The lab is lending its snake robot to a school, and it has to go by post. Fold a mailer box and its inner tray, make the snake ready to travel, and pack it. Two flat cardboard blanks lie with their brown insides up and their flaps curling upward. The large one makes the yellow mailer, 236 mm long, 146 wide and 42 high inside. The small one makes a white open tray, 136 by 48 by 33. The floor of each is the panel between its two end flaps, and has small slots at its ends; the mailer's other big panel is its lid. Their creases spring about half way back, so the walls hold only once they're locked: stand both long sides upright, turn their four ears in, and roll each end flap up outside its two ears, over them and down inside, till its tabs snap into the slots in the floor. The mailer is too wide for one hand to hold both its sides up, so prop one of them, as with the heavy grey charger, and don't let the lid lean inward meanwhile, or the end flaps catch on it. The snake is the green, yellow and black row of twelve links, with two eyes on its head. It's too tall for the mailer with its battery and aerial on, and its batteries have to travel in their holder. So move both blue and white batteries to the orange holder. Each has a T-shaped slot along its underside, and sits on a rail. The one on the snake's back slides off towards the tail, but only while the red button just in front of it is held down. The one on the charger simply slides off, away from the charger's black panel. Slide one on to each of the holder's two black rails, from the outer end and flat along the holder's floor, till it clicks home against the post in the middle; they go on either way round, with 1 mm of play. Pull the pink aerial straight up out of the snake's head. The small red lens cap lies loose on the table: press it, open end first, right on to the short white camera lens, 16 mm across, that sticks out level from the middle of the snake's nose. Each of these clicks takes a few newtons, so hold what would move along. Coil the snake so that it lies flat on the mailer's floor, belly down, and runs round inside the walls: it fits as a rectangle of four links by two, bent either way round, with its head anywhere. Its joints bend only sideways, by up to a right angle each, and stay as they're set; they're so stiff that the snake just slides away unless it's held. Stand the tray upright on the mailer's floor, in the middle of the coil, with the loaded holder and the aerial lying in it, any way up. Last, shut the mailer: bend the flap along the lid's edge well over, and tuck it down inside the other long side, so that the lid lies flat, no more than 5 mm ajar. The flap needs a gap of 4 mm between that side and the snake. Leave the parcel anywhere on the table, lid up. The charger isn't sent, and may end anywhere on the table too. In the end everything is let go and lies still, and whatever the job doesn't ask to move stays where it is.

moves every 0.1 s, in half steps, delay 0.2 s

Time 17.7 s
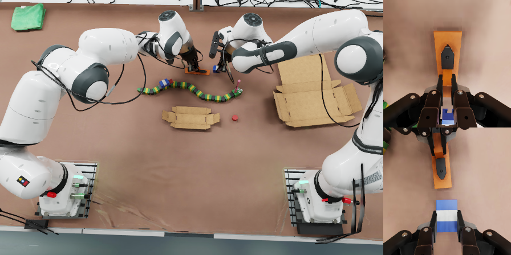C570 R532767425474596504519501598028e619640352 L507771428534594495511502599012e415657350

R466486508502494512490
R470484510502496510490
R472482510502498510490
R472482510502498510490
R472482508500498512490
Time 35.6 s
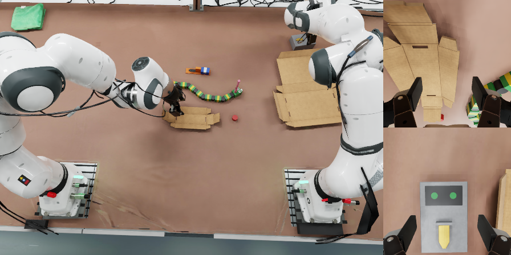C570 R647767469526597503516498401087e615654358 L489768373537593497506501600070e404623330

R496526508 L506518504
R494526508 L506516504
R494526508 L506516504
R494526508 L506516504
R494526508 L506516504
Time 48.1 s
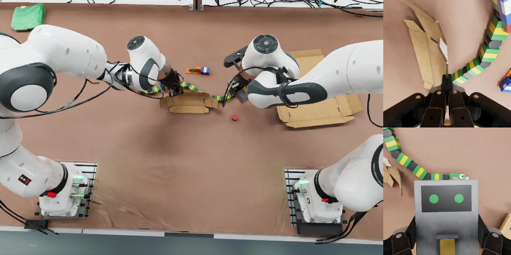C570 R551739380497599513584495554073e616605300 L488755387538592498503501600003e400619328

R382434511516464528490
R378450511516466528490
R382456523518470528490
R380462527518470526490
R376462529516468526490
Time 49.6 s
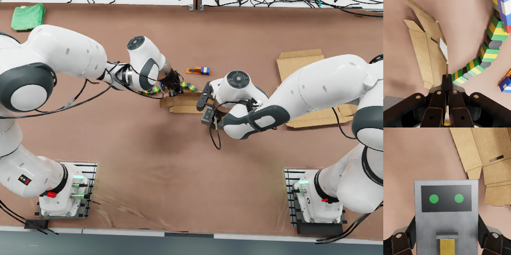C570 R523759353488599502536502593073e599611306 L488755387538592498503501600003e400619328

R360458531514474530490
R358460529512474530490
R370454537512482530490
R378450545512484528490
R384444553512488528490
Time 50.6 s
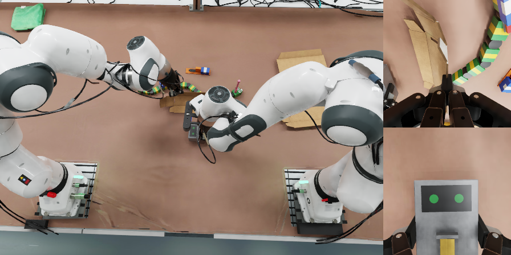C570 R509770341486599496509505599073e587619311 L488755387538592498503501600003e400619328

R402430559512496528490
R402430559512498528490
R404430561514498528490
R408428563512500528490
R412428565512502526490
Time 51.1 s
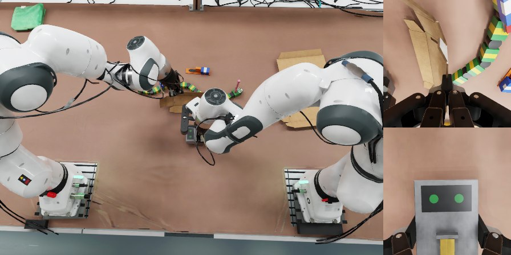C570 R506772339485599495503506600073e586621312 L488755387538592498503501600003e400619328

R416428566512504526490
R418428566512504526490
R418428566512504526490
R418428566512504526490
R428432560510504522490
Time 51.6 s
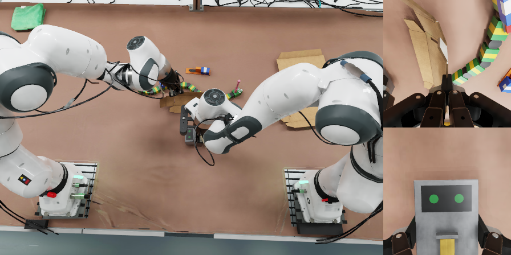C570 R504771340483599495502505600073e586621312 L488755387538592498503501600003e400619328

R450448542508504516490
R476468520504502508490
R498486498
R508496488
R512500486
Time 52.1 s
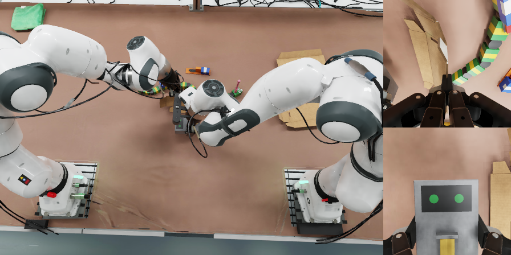C570 R494763349473596501503500600073e586621313 L488755387538592498503501600003e400619328

R512500490
R510498496
R506494500
R502494502
R500494502
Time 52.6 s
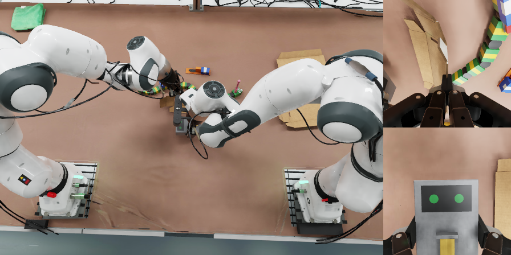C570 R495763347474597500503501600073e587621313 L488755387538592498503501600003e400619328

hold
hold
hold
R500504500
R500504500
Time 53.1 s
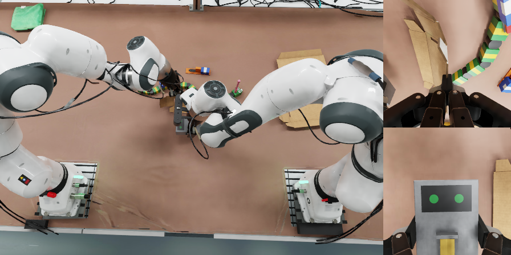C570 R495762347474597500503501600073e587620312 L488755387538592498503501600003e400619328

hold
hold
hold
hold
hold
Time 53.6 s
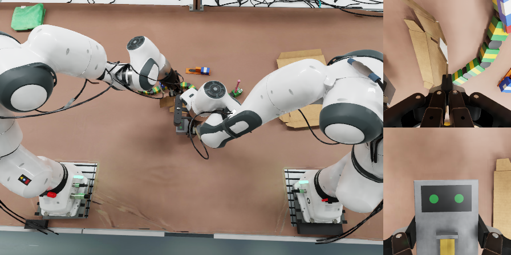C570 R495762347474597500503500600073e587620312 L488755387538592498503501600003e400619328

R498520502500502502490
R498534500
R498536502
R496544502500502504490
R494544502
R494540502
R494528502
R492524502
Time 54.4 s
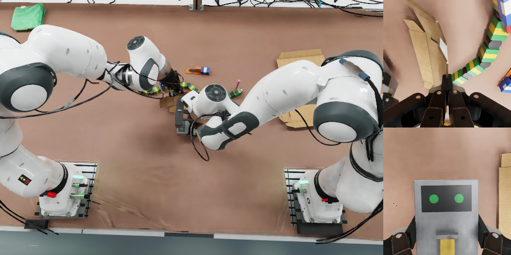C570 R496768347473596501505500600073e585622314 L488755387538592498503501600003e400619328

R490520504
R490518504
R490522504
R490526504
R490524504
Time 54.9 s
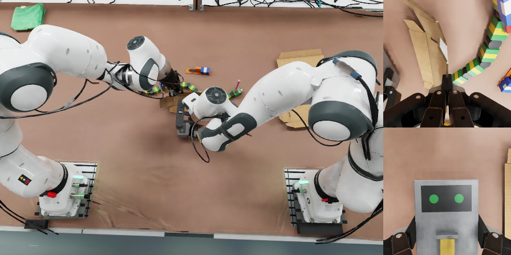C570 R496771347473596501505501600073e583624315 L488755387538592498503501600003e400619328

R488520506
R488516506
R486512506
R486508508
R486508506
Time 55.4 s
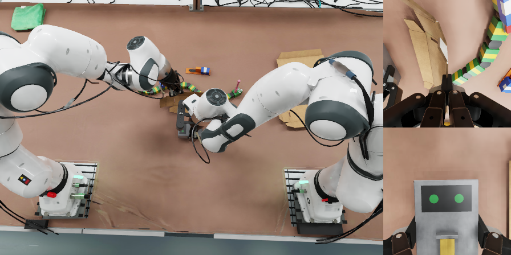C570 R497773346473596501505501600073e582625316 L488755387538592498503501600003e400619328

R488508506
R492508504
R496508502
R500508500
R502508498
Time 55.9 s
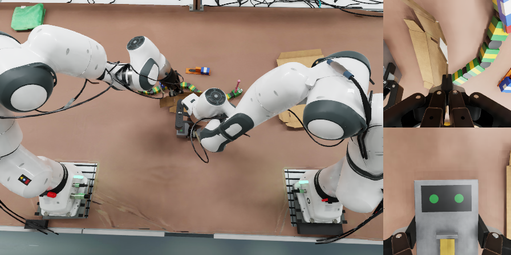C570 R495773348472596501505500600073e582626316 L488755387538592498503501600003e400619328

R502506498
R502506498
R502506498
R502506498
R504506498
R504506498
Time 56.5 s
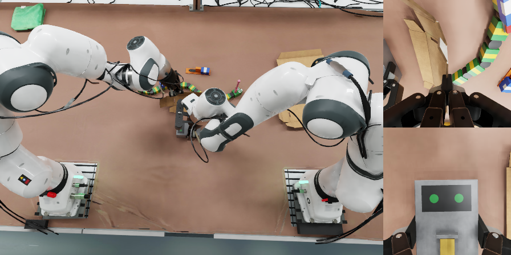C570 R495773348472596501505500600073e582626317 L488755387538592498503501600003e400619328

R504506498
R504506498498500500514
R504506498498500500514
R504506498500500500514
R506508496498500498509
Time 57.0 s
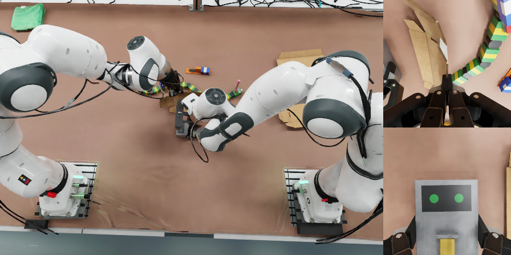C570 R494773348471596501505500600079e582626317 L488755387538592498503501600003e400619328

R516516488498498494500
R518518488496498494500
R518490488498498494500
R516462490
R512442494
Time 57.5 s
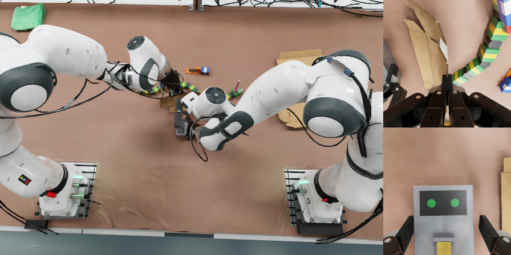C570 R493772348470596501505500600087e583626317 L488755387538592498503501600003e400619328

R512430494
R526436500
R540448506
R564460520 L502516490
R582468532498502496500 L502530480500502502497
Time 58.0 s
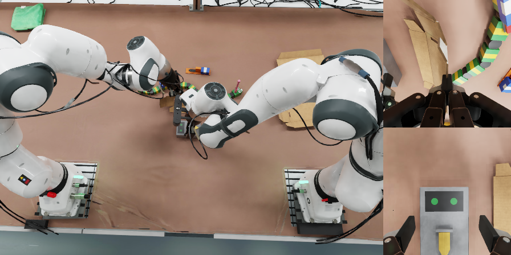C570 R494764349471596501504500600087e587622315 L488755387538592498503501600003e400619328

R590470537498502494500 L504542474
R594472539496502494500 L506550470
R594472537 L508554468500502502497
R574476524 L508544474
R570482522 L508540478
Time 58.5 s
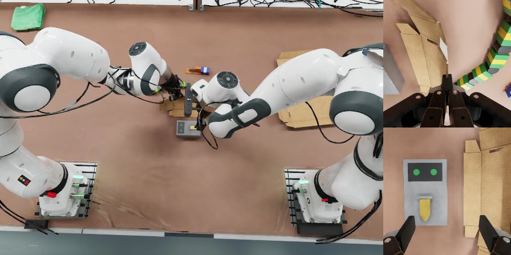C570 R507760358473596501504500600087e595617316 L488761383536593498503500600003e402621328

R564486518 L506538482
R550490508 L504530486
R534490500 L502530482
R518488492 L502528480
R510486488 L502522472496500498497
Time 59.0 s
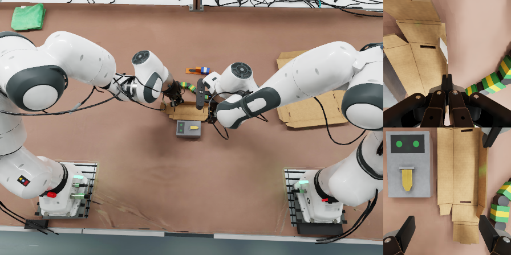C570 R517760364474596500503500600087e600615316 L488767380535594499504500600003e404623330

R508486488 L502516466494500498497
R508488492 L502510464494500498497
R508490496 L500508464494502498497
R506496500 L498508462492502498497
L498508456492502498497
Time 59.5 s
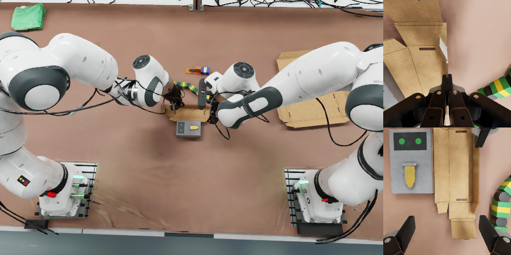C570 R518758362474596500504501600087e601614315 L488768378535594499503500600003e405624331

L498508450490502498497
R498504502 L498510444490502498497
R498504502 L498510442488502500497
R498504502 L496510448488502500497
R498504502 L494510452490502500497
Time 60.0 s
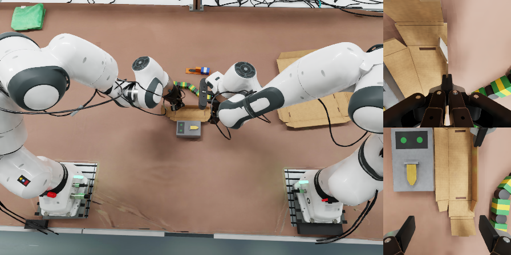C570 R519758362474596500504501600087e602613314 L489768376536593499503500600003e405624331

R498504502 L492510456490502500497
R498504502 L492510458490502500497
R498504502 L490510460490502500497
R498504502 L490510464490502502497
R498504502 L490510474492502502497
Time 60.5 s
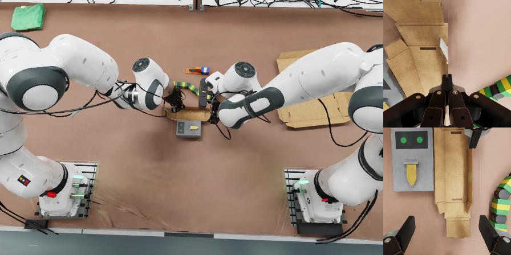C570 R519758362474596500504501600087e602613314 L489768374537593498503501600003e405624330

R498504502 L490510480494502502497
R498504502 L490508480494502502497
R498502502 L490508482494502502497
R496502504 L490508482494502502497
R496500504 L490508482494502502497
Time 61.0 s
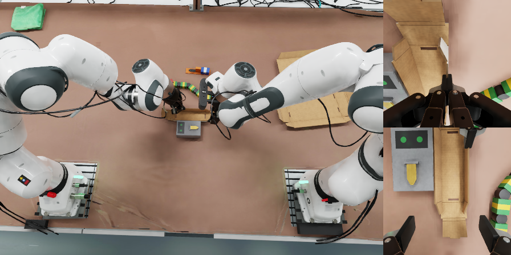C570 R519758362474597500504501600087e602613314 L489768373537593497503502600003e405624330

R496500504 L490508482494502502497
R496500504 L490508482494502502497
R496500504 L490508482494502502497
R496500504 L490508482494502502497
L490508482494502502497
L490508482494502502497
L490508482494502502497
L490508482494502502497
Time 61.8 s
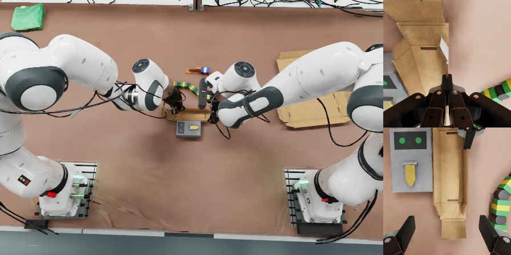C570 R519758362474596500504501600087e601614315 L489768373537593497503502600003e405624330

L490508482494502502497
R508512502502498498477 L490514478494502502497
R514524506502498498477 L490518476494502502497
R514538506502498498478 L490518476494502502497
R510546504502500498495 L490518476494502502497
R504544500 L490518476494502502497
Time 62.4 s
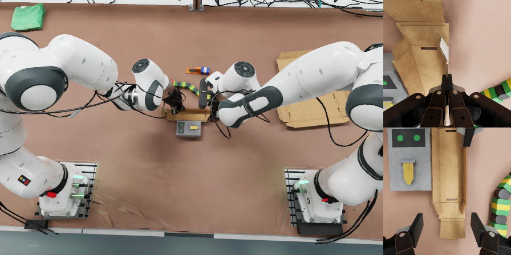C570 R520760363474597500504502600064e601615316 L489768372537593497503502600003e405624330

R500538498 L490518476494502502497
R496530498 L490518478
R494524498 L490518478
R494520500 L490518478
R494518500 L490518478
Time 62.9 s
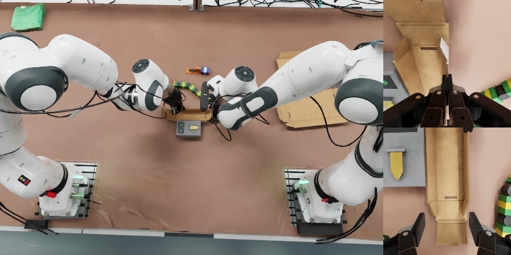C570 R521767363475597499505502600064e598618320 L489768372537593497503502600003e405623330

R494518500 L490518478
R494516498 L490518478
R494510498 L490518478
R496506498 L490518478
R496502498 L490518478
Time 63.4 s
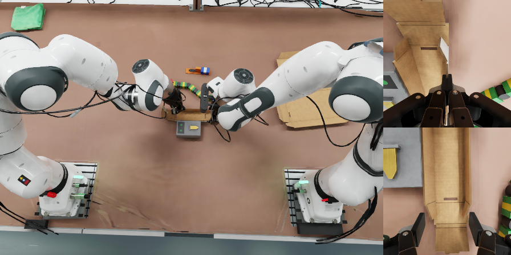C570 R521771363475597499505502600064e597620322 L489768372537593497503502600003e405623330

R496500498 L490518478
R496498498 L490518478
R496498498 L490518478
R496500498 L490518478
L490518478
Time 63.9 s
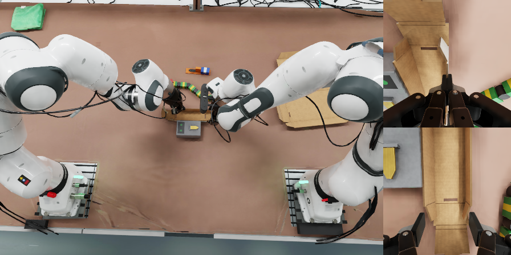C570 R521771363475597500504502600064e596620323 L489768372537593497503502600003e405623330

L490518478
L490518478
L490518478
L490518478
L490518478
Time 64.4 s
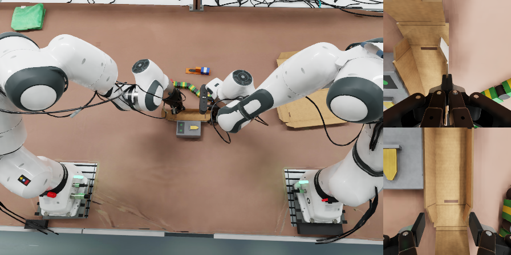C570 R520771363475597500503500600064e596620322 L489768372537593497503502600003e405623330

R502500498498500500460 L490518478
R502500498500500500460 L490518478
R502500498500500500460 L490518478
R502500498500500500470 L490518480
R500500498500500500486 L490518482
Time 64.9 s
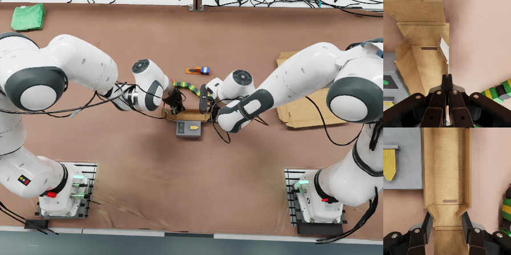C570 R520771363475597500504501600029e596620322 L489768372537593497503502600003e405623330

R500498498500500500493 L490518482
L490518482
L490518482
L490518482
L490518482
L490518482
L490518482
L490518482
L490518482
L490518482
L490518482
L490518482
L490518482
L490518482
L490518482
L490518484
L490518484
L490518484
L490518484
L490518484
L490518484
R502498500500500500515 L490518484
R502498500500500500515 L490518484
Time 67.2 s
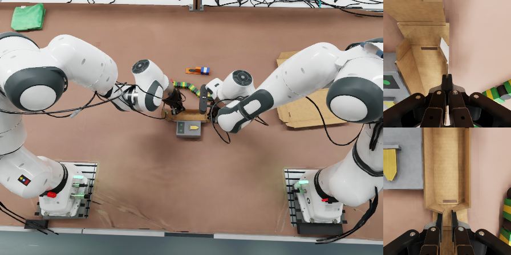C570 R520771363475597500504501600014e596620322 L489768372537593497503502600003e405623330

R502470500500500500514 L490518484
R502444502 L490518484
R506434502500496500500 L490518484
R512432500500492500500 L490518484
R522444498504478500500 L490518484
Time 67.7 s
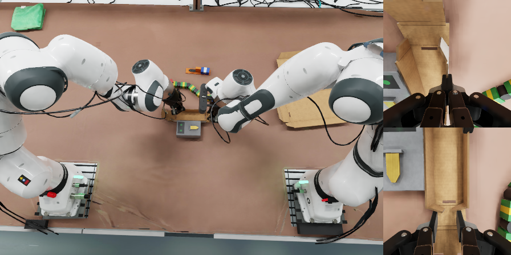C570 R519768363474597501504500600029e597619321 L489768372537593497503502600003e405623330

R530462498508464500500 L490518484
R536474500512452500500 L490518484
R538480502512448500500 L490518484
R536486502514446500500 L490518484
R534490504514446500500 L490518484
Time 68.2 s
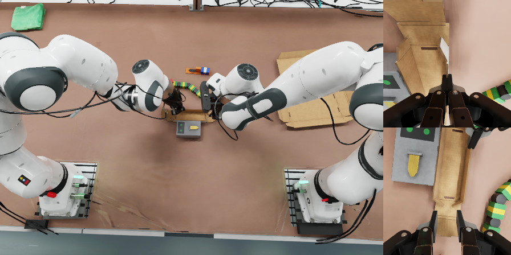C570 R521758363473596502484493598029e604613315 L489768371537593497503502600003e405623330

R532494504514446502500 L490518484
R528494504514446502500 L490518484
R528496506516448504500 L490518484
R526496506516448504500 L490518484
R526498506516448504500 L490518484
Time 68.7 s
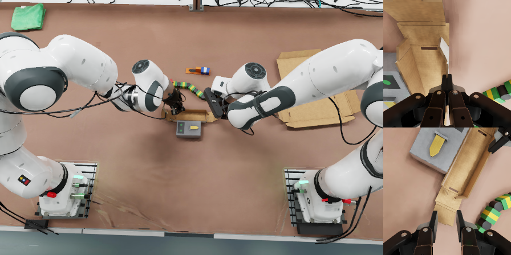C570 R526757362472596502452484586029e608611315 L489768371537593497503502600003e404623330

R526498506516448504500 L490518486
R526500506516448504500 L490518486
R524500506516448504500 L490518486
R522502508516448504500 L490518486
R520504508516448504500 L490518486
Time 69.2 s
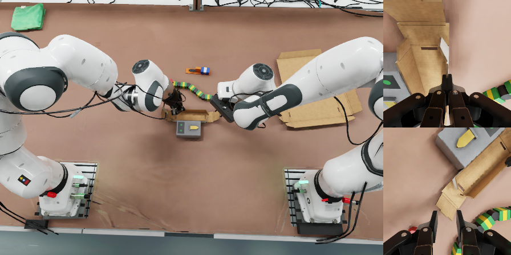C570 R531757362471596502426476563029e612611316 L489768371537593497503502600003e404623330

R520504508516448506500 L490518486
R518506508516446506500 L490518486
R516508508516448506500 L490518486
R512508510514450508500 L490518486
R502508508510462508500 L490518486
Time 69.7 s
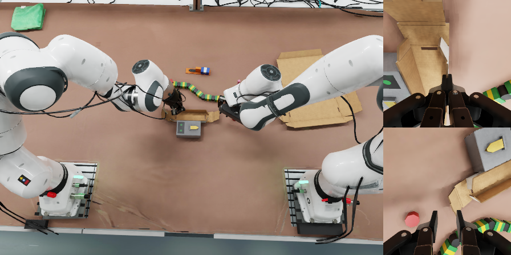C570 R536758362470595502412471537029e616611317 L489768371537593497503502600003e404623330

R498510508508466508500 L490518486
R496512510508468508500 L490518486
R496512508508466508500 L490518486
R494510510506474508500 L490518486
R492506512502484508500 L490518486
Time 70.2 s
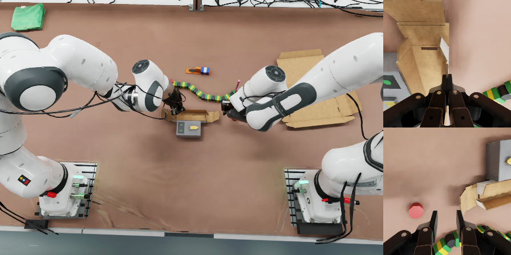C570 R539760361469595501405469511029e620611320 L489768371537593497503502600003e404623330

R488502512500490508500 L490518486
R486500512500494506500 L490518486
R486498512500496506500 L490518486
R486498512500496506500 L490518486
R486498512500496506500 L490518486
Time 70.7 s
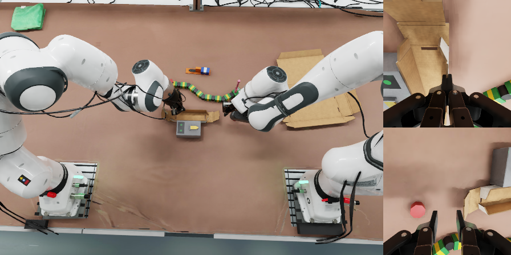C570 R540761361469595501405469506029e621612322 L489768371537593496503502600003e404623330

R488500510500498506500 L490518486
R490500508 L490518486
R494500504 L490518486
L490518488
L490518488
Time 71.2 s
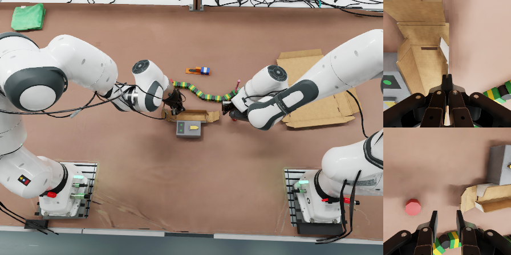C570 R538761363466594501406466504029e622613324 L489768371537593496503502600003e404623330

L490518488
L490518488
L490518488
R504500500 L490518488
R504500500 L490518488
R504500500 L490518488
R504500500 L490518488
R504500500 L490518488
R506522500 L490518488
R508544500500498498500 L490518488
R506562498 L490518488
R498574492 L490518488
